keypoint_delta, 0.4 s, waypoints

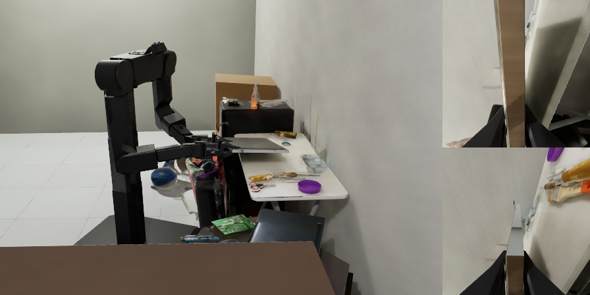R 72 664 1794, 100 0 1, 0 98 -20, 18. L 44 707 2000, 100 2 1, -1 98 -18, 18. Camera 884, 0 34 94, 100 0 0

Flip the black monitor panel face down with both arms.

R498549501501516489500481502 L501520508501479502500515490
